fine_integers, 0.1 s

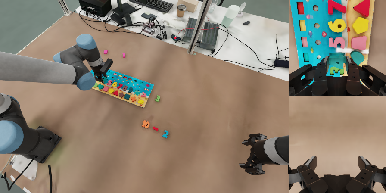R 366 -352 158, 0 0 -100, -100 -1 0, 85. L 481 452 49, 0 0 -100, -100 -7 0, 32. Camera 156 -2 760, 40 20 -89, 44 -90 0
36634,-35190,15795,-22362,22042,45,8488,48053,45209,4899,-22938,21441,51,3232

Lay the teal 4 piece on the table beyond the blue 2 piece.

37120,-42457,15993,-22341,22015,33,8500,48206,45076,5412,-22928,21438,-13,20
